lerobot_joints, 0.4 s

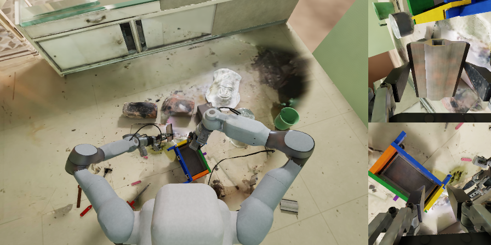R joints 36 51 -80 102 14 13 -61, 395 -36 395, -12 32 -94, 37 89 25, 33. L joints -10 -47 100 -74 35 -10 -26, 522 93 199, 36 -76 -54, -4 56 -83, 74. Camera 46 15 1509, 41 -2 -91, 0 -100 2
{"right_j1.pos": 36.4, "right_j2.pos": 50.5, "right_j3.pos": -80.2, "right_j4.pos": 102.4, "right_j5.pos": 14.0, "right_j6.pos": 12.8, "right_j7.pos": -61.3, "right_grip.pos": 33, "left_j1.pos": -9.5, "left_j2.pos": -47.0, "left_j3.pos": 99.6, "left_j4.pos": -73.6, "left_j5.pos": 35.0, "left_j6.pos": -10.5, "left_j7.pos": -26.5, "left_grip.pos": 73}

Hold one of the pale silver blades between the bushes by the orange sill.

{"right_j1.pos": 36.4, "right_j2.pos": 50.5, "right_j3.pos": -80.2, "right_j4.pos": 102.4, "right_j5.pos": 14.0, "right_j6.pos": 12.8, "right_j7.pos": -61.3, "right_grip.pos": 33, "left_j1.pos": -9.2, "left_j2.pos": -46.7, "left_j3.pos": 98.8, "left_j4.pos": -77.1, "left_j5.pos": 51.5, "left_j6.pos": -20.4, "left_j7.pos": -45.3, "left_grip.pos": 59}
